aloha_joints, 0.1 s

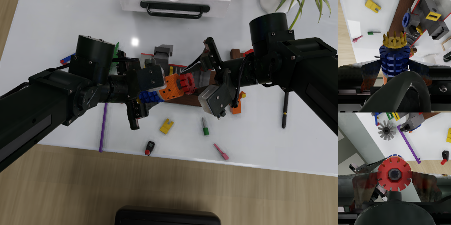R joints 13 120 87 -39 -51 -128, 408 -21 266, -1 82 -57, -53 -49 -69, 56. L joints -14 109 63 -15 31 55, 390 67 225, 25 -60 -76, 96 26 11, 56. Camera 207 12 773, 24 2 -97, 7 -100 0
[-0.243, 1.894, 1.106, -0.260, 0.544, 0.954, 0.66, 0.227, 2.094, 1.525, -0.673, -0.896, -2.232, 0.66]

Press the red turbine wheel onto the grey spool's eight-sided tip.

[-0.241, 1.895, 1.108, -0.260, 0.555, 0.958, 0.18, 0.247, 2.098, 1.509, -0.640, -0.888, -2.212, 0.17]
